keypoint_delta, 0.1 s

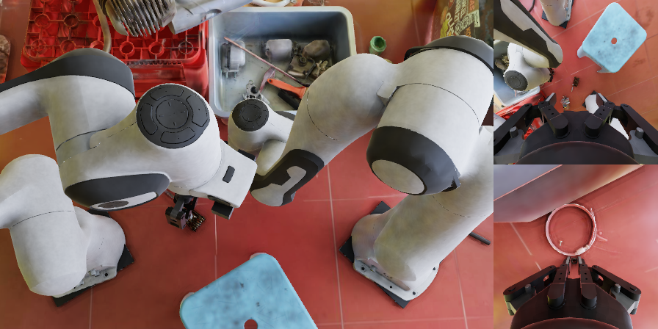R 26 1164 340, 0 100 0, 93 0 -37, 15. L -62 762 178, 0 100 1, -39 1 -92, 85. Camera 1185, 2 96 28, 100 -2 0

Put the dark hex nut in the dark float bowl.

R499498500514499494487499505 L500500500500501500500500500
